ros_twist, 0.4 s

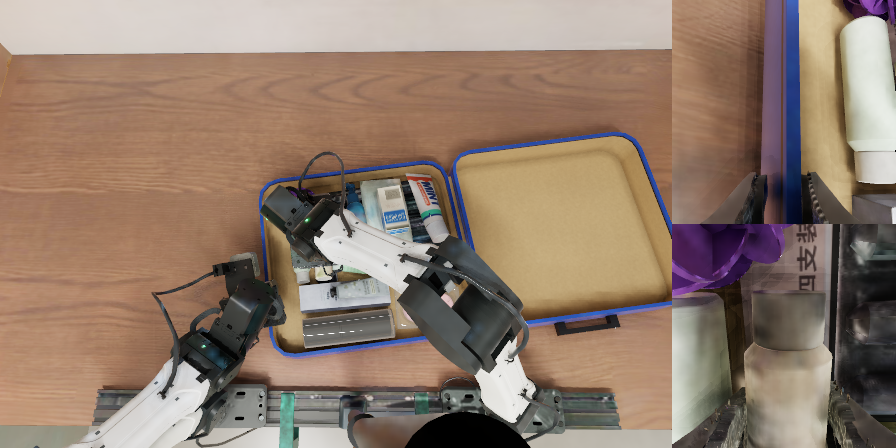R 280 62 34, 18 2 -98, 13 -99 0, 33. L 206 160 44, 64 -16 -75, 13 -94 31, 15. Camera 18 16 914, 34 2 -94, 1 -100 -2

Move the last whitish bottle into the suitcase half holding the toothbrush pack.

right_twist: {linear: {x: 0.000, y: -0.001, z: 0.001}, angular: {x: 0.00, y: 0.00, z: 0.00}}
right_gripper: {position: 0.026}
left_twist: {linear: {x: 0.000, y: 0.000, z: 0.000}, angular: {x: 0.00, y: 0.00, z: 0.00}}
left_gripper: {position: 0.008}
